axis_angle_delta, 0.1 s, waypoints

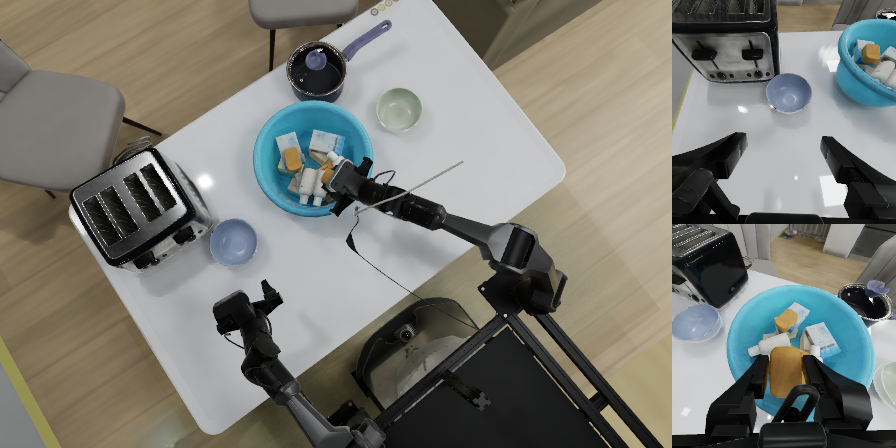R 536 -30 183, 69 25 -68, 35 -93 2, 38. L 438 307 168, 65 -11 -75, -17 -98 0, 87. Camera 299 137 1258, 13 -10 -99, -61 -80 0

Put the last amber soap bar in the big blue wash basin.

right position: 4.6 -2.2 0.4; rotation: 0.45 -0.81 -0.38 6.5; gripper: 3.1
left position: 0.0 0.0 -0.1; rotation: -0.07 -0.84 -0.54 0.9; gripper: 8.8
